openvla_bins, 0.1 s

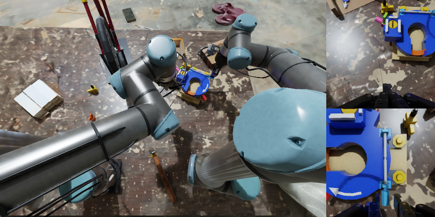R 290 -200 773, -3 36 93, 44 -83 33, 27. L 19 -99 639, 7 16 99, 92 37 -13, 0. Camera 780, 2 -36 -93

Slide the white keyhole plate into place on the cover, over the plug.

130 121 130 128 132 137 150 128 128 128 128 128 128 1
